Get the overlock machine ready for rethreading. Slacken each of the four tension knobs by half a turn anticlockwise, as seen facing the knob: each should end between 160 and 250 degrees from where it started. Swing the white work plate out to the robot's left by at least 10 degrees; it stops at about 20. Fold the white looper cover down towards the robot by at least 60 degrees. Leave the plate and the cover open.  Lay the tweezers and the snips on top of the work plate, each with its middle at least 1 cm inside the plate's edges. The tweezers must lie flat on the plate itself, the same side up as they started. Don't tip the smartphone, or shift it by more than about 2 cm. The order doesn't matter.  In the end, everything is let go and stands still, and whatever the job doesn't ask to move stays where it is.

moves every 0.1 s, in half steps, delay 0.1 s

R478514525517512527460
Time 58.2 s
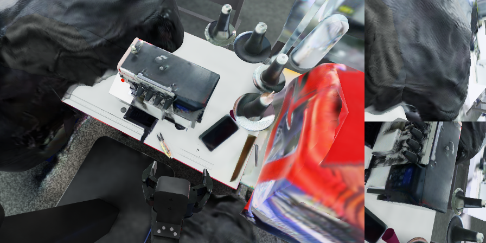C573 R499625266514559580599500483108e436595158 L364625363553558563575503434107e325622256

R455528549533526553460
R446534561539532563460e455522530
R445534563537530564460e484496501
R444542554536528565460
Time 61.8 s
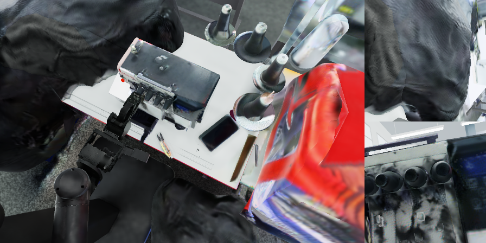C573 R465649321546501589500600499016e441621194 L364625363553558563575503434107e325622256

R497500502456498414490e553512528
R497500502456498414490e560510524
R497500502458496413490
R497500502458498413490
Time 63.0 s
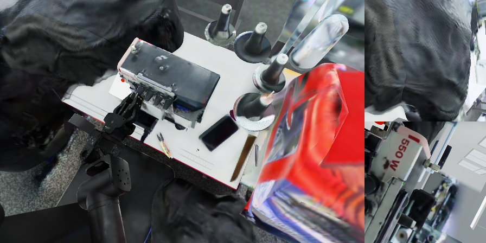C573 R464648320547500588570440462016e465620195 L364625363553558563575503434107e325622256

R497500502455498415490e505504520
R497500502456500417490e506508532
R497500502457500419490
R497500502475498452490
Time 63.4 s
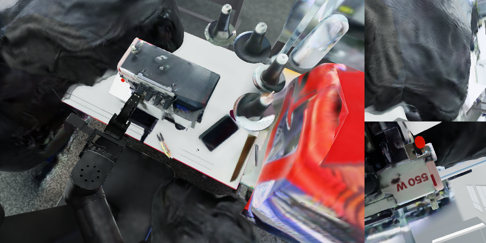C573 R464648321547500588517402491016e467620199 L364625363553558563575503434107e325622256

R495500503495498489490
R498502504
hold
hold
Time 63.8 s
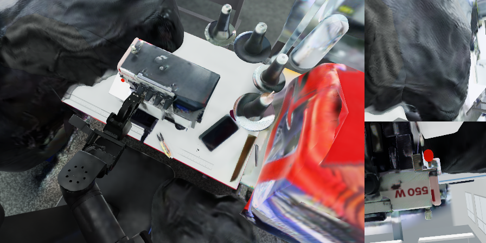C573 R464648321547499588512401493016e469621202 L364625363553558563575503434107e325622256

hold
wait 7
R497502502500498500514
R496502500500498500512
R492502486503500508509
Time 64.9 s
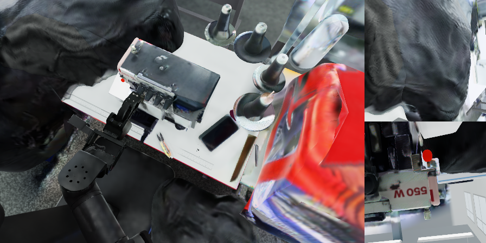C573 R464648321546499589512401493025e469621201 L364625363553558563575503434107e325622256

R489500474507500515500
R495500473524500551500
R508502474542502582500
R524500478546504594500
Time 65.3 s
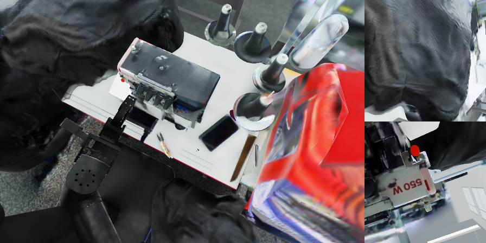C573 R461648317545500589547415476026e467619195 L364625363553558563575503434107e325622256

R527502483547504595500
R528504485548504593500
R525506487546502594500
R521506489547502595500e457508499
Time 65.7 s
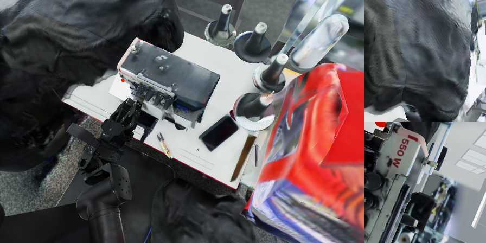C573 R464648315545501589588482456026e463618190 L364625363553558563575503434107e325622256

R520506490547502595500e445514506
R518510487547504595500
R517508489546504594500
R507506493547500595500
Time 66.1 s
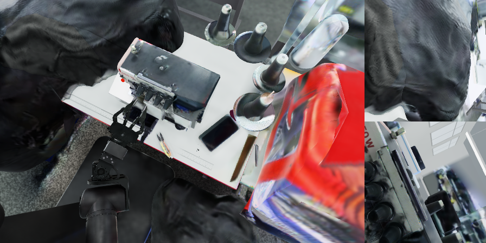C573 R469649313546501589571559462026e456620190 L364625363553558563575503434107e325622256

R506500494550500596500
R503496498552500599500
R498494501554500603500
R500494504555500605500
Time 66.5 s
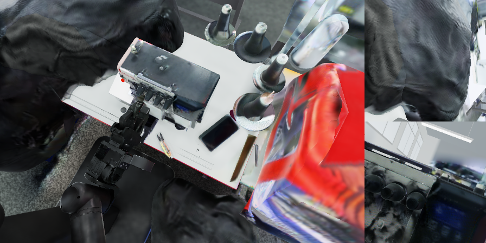C573 R469650313544501590516598491026e453620190 L364625363553558563575503434107e325622256

R509492506554502603500
R516488511533504562500
R521490515511504517500
R514496515
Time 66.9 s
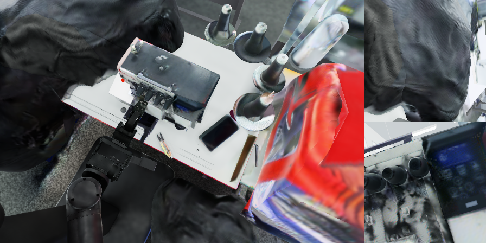C573 R470649315545500589472595514026e452619188 L364625363553558563575503434107e325622256

R510498513
R509500506500500500481e517502508
R506500501500500500481e515500505
R500498500500500500488
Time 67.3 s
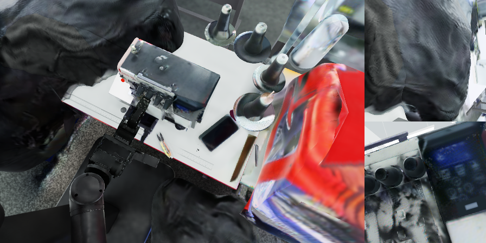C573 R472649317545500589473595514016e453620190 L364625363553558563575503434107e325622256

R498500501498500501492
R498500501498500501492
R498502501500500500492
R498502501481500462490
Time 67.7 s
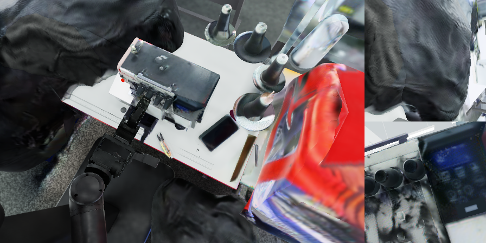C573 R472649317545500589473595514016e455620191 L364625363553558563575503434107e325622256

R498500501461500425490
R498500501456498414490
R498500501456498414490
R498500501455498412490
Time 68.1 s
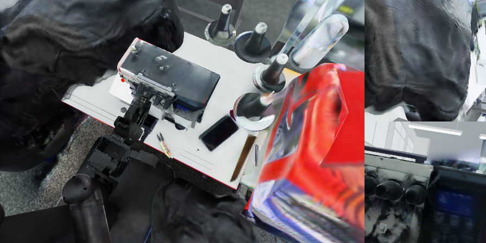C573 R472649317546502589531593482016e459621195 L364625363553558563575503434107e325622256

R498500501457498411490
R498500501457498411490e518494496
R498500501457498411490e517490482
R500500500456498414490
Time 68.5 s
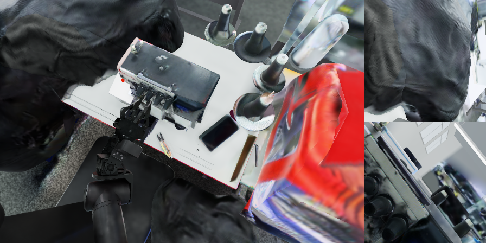C573 R472649317547501588579545458016e465620196 L364625363553558563575503434107e325622256

R500500500456498414490
R498498501455498412490
R498498501455498412490e526486484
R498498501456498414490e516490488
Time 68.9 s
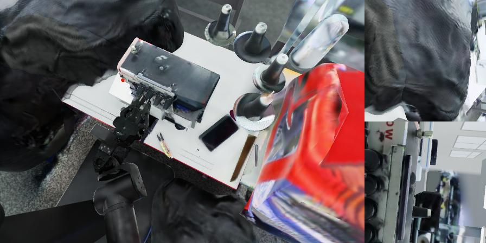C573 R472649317547500588585472455016e473617194 L364625363553558563575503434107e325622256

R498498501456500417490
R498498501456500417490
R497498502455498415490
R497498502455498415490
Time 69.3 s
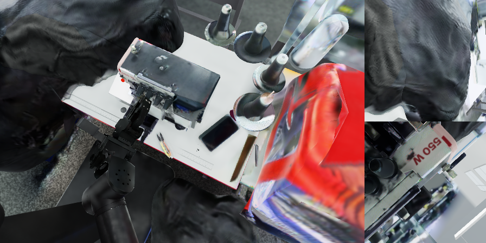C573 R472649317547500588546415475016e476616195 L364625363553558563575503434107e325622256

R497498502456498417490
R495498503475498452490e506506529
R495500503495498489490e496502505
R497500502
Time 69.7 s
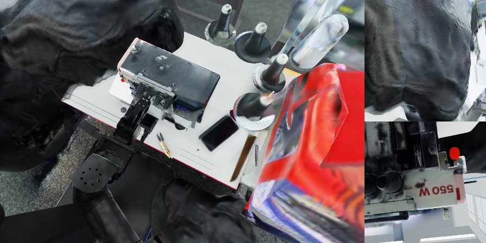C573 R472649317547500588512401493016e478617201 L364625363553558563575503434107e325622256

R497500502
R497500502
R497500502
R497500502
R497500502
R497500502
R497500502
R497500502
R497500502
R497500502
R496500500500498500514
R494500499500498500512
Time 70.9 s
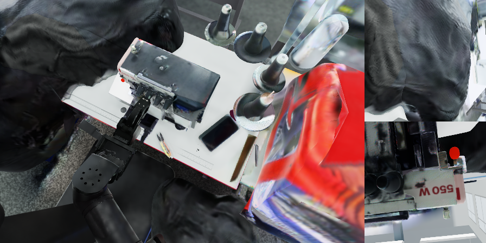C573 R471649317547500588512401493017e478617200 L364625363553558563575503434107e325622256

R492500486504500507509
R487500475508500514500
R496500474524500551500
R507500477542502582500
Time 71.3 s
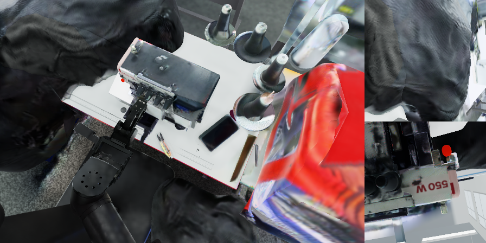C573 R467649314545500589532406485026e476616196 L364625363553558563575503434107e325622256

R526496477548506593500
R526502481546504594500
R528504485546502594500
R525506487548502593500e464508487
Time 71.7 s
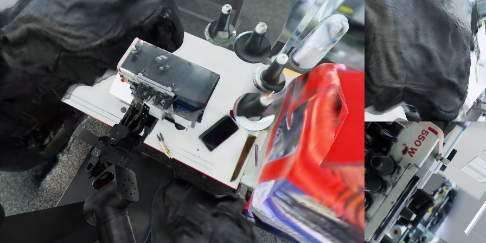C573 R471648311546501589582461458026e473615188 L364625363553558563575503434107e325622256

R521506489549502594500e446518496
R520508487547504595500
R517508489547502595500
R511508491547500595500
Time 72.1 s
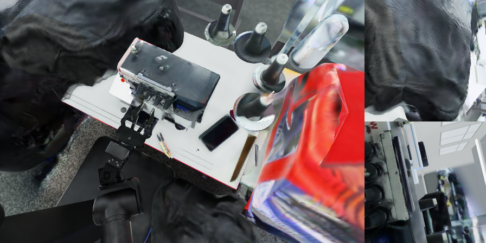C573 R475648309546500589581542458026e465617188 L364625363553558563575503434107e325622256

R507504493547500595500e461508498
R506500494547500595500e468500487
R504498495549502599500
R502496499553502601500
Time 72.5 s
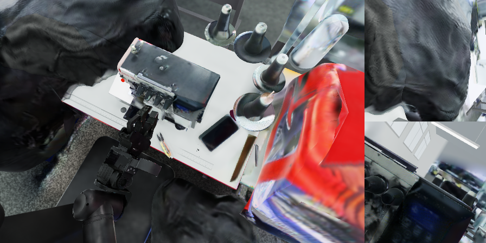C573 R477650309545501589531593483026e459618187 L364625363553558563575503434107e325622256

R501492506552502599500
R507490507551502598500
R515488512530502557500e486496490
R519492516507502512500e491504505
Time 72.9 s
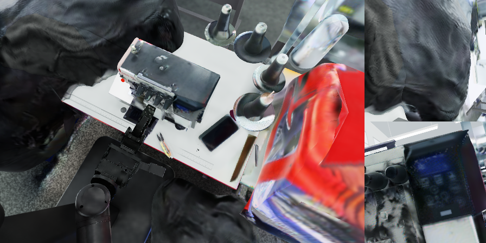C573 R477650311545501590472595513026e457617184 L364625363553558563575503434107e325622256

R512498516
R508498514
R505498509500500500481
R504500502500500500481
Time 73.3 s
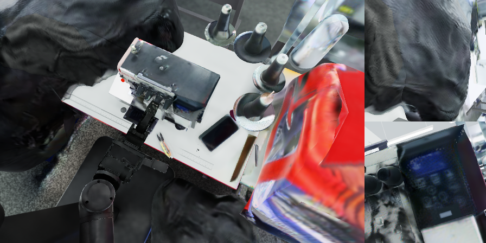C573 R479649313545500589472595514019e457618185 L364625363553558563575503434107e325622256

R503500501500500500488
R503500501500500500492
R502502499499500498492
R502502499499500498492
R503500501481500462490
R503500501461500425490
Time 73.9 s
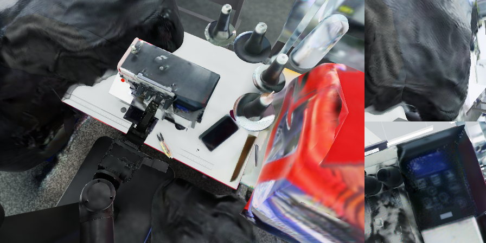C573 R479649313545501589483598508016e458618187 L364625363553558563575503434107e325622256

R500500500456500414490
R500500500457500411490
R501500502457498411490
R501498502458498413490e514500508
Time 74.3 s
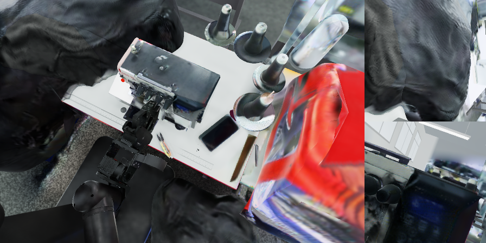C573 R479649313546502589546585475016e462619191 L364625363553558563575503434107e325622256

R501498502457498411490e511496495
R501498502457500411490
R501496502458498413490
R501496502455498412490
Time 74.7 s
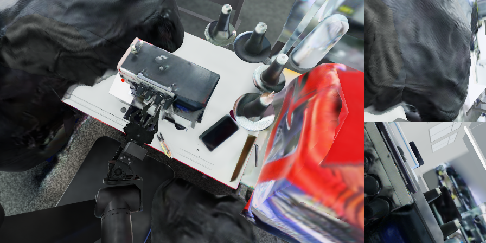C573 R479649313547501588585528455016e467618190 L364625363553558563575503434107e325622256

R499496503455498412490e531482481
R499496503456498414490e522484482
R499496503456498414490
R497496502455498415490
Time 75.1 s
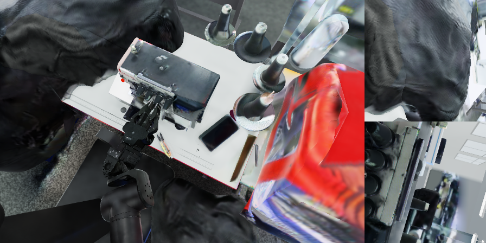C573 R479649313547500588579455458016e474614188 L364625363553558563575503434107e325622256

R495496503455498415490
R495496503457498416490
R495498503457498416490e509508525
R493498504455498415490e509510537
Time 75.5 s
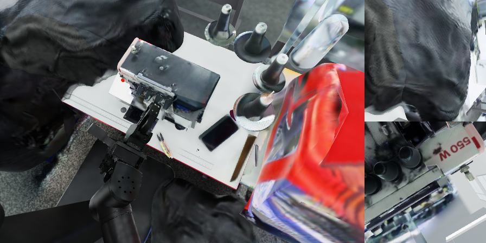C573 R479649313547499588531407482016e478614190 L364625363553558563575503434107e325622256

R493500504474500455490
R493500504496498490490
R493500504
R493500504
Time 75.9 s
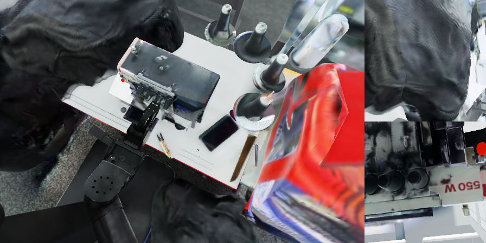C573 R479649313547499588511401493016e478615193 L364625363553558563575503434107e325622256

R493500504
R495500503
R493500504
R493500504
R495500503
R495500503
R493500504
R493500504
R493500504
R494500501498498501514
R493500500498498501512
R488500489504498507509
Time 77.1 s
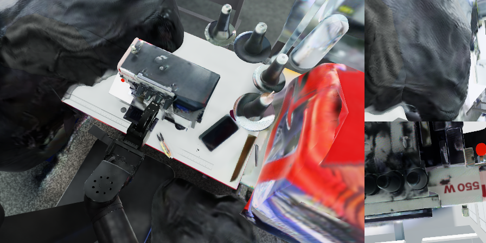C573 R479649313547500588512401494025e478614192 L364625363553558563575503434107e325622256

R485498476508500514500
R497502472524502551500
R504500476542500582500
R522496479547502591500
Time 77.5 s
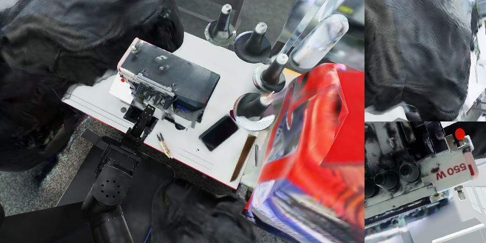C573 R476648309545500589547415476026e477613188 L364625363553558563575503434107e325622256

R524502483546502594500
R524504485546504594500
R522504486547504595500e458514493
R517506489547502595500e445520499
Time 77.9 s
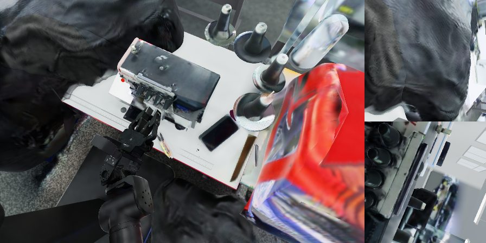C573 R479647307546501589588481455026e473612184 L364625363553558563575503434107e325622256

R518508487547502595500
R514508489549502594500
R509506492549500594500
R504504495547500595500
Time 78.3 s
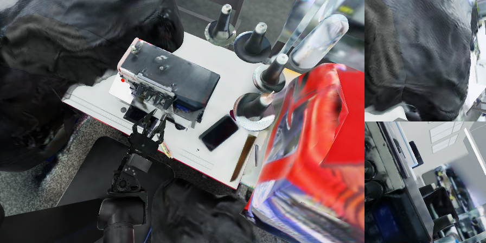C573 R484649305546501589571559462026e465616184 L364625363553558563575503434107e325622256

R502498496546500589500e472498485
R496494498531500558500e471498483
R500496496532500563500
R503498501544500586500
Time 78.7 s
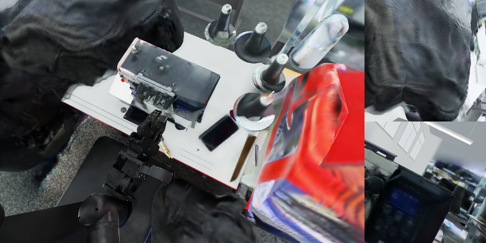C573 R484650305545501589528595484026e460616182 L364625363553558563575503434107e325622256

R501492506550500592500
R505490509548500588500e473492479
R513490513527502547500e477500493
R520492513508504509500
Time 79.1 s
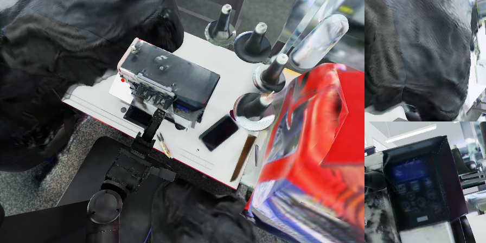C573 R485650307545501589472595513026e458615180 L364625363553558563575503434107e325622256

R511496517
R507496515
R504498507500498500481
R501498502500498500481
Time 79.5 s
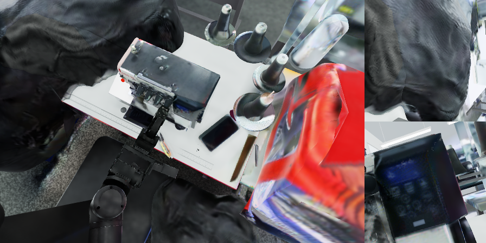C573 R486649309545500589472595514020e458616182 L364625363553558563575503434107e325622256

R500498500500500500488
R500502500500500500492
R500502500500500500492
R500502500500500500492
R500502500480500463490
R500502500461500425490
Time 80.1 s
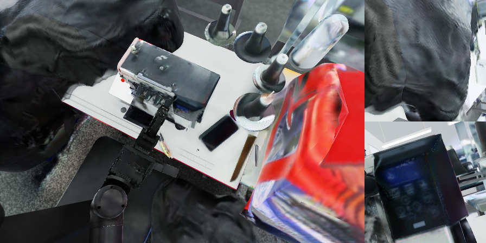C573 R486649309545500589483598508016e459616183 L364625363553558563575503434107e325622256

R500502500456500414490
R500500500455500412490
R500500500455500412490e508504514
R498500501456498414490e504502507
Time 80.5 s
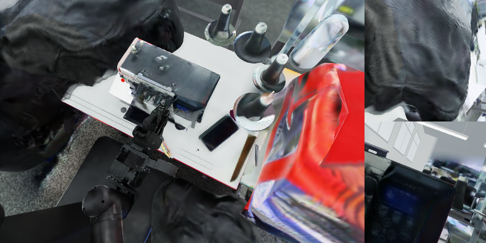C573 R486649309546501589546585475016e463617186 L364625363553558563575503434107e325622256

R500500500456498414490
R500500500458498413490
R500498500457498411490
R498498501455498412490
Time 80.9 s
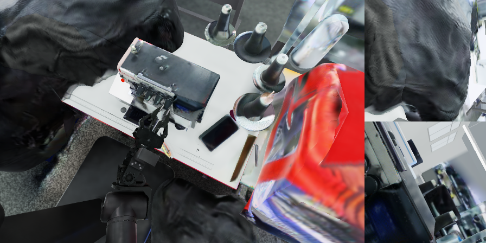C573 R487649309547501588585528455016e467616186 L364625363553558563575503434107e325622256

R498498501456498414490e522482479
R498498501456498414490e515484479
R498498501455498415490
R497498502455498415490
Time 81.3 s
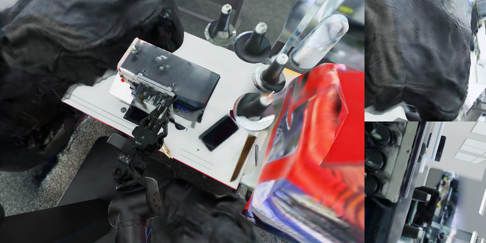C573 R487649309547500588579456458016e473613184 L364625363553558563575503434107e325622256

R497498502455498415490
R497498502455500415490
R495498503455498415490e508504516
R495498503455498415490e510508524
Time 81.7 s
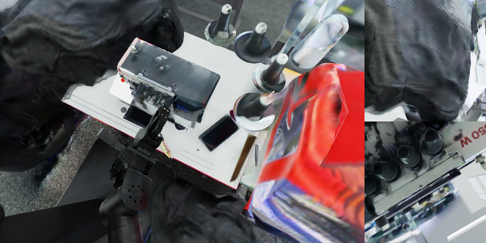C573 R487649309547500588531407483016e477611185 L364625363553558563575503434107e325622256

R495498503476500454490
R495500503496498490490
R495500503
R495500503
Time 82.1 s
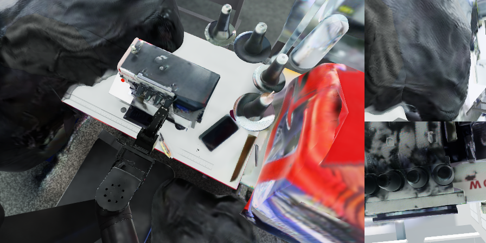C573 R487648309547499588512401493016e478612187 L364625363553558563575503434107e325622256

R495500503
R495500503
R495500503
R495500503
R495500503
R495500503
R495500503
R495500503
R495500503
R494500501500498500514
R493500500500498500512
R489500486500500500509
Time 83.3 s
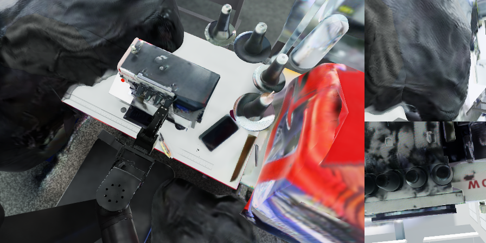C573 R486648309546499589512401493025e477612186 L364625363553558563575503434107e325622256

R486500473
R456524482503494538474
R432546497505486577474
R433546506510486588485
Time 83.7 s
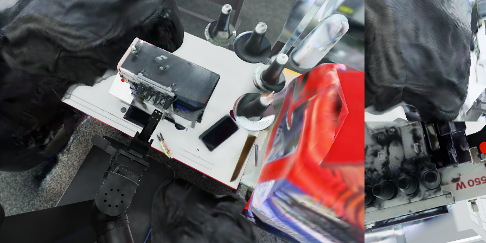C573 R477654307540510591541409492000e476611183 L364625363553558563575503434107e325622256

R437548508510488588500
R443556514502494586500
R447560521492498585500
R451558531490500586500
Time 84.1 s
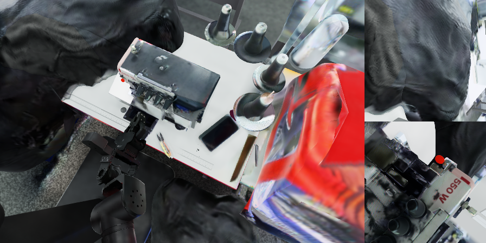C573 R462666310520530593589455495000e472613183 L364625363553558563575503434107e325622256

R458558538487502586500e449530524
R476544545489504558500e456530535
R492528552494504532500
R496518554498500513500
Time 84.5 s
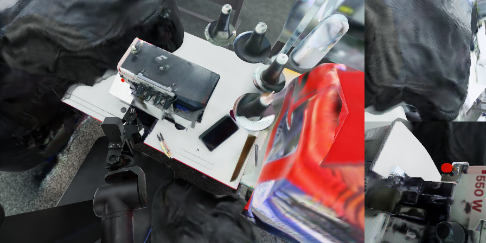C573 R455675319504543590600499496000e465618189 L364625363553558563575503434107e325622256

R498510553
R478504537
R462502521
R448502511
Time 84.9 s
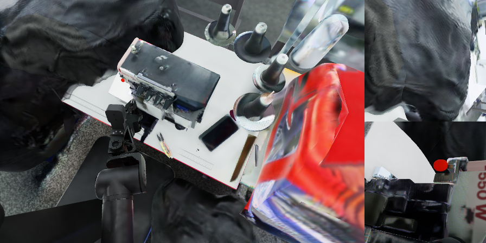C573 R453676327505542590600499495000e461621196 L364625363553558563575503434107e325622256

R440502509
R438502510
R439502512
R447502509
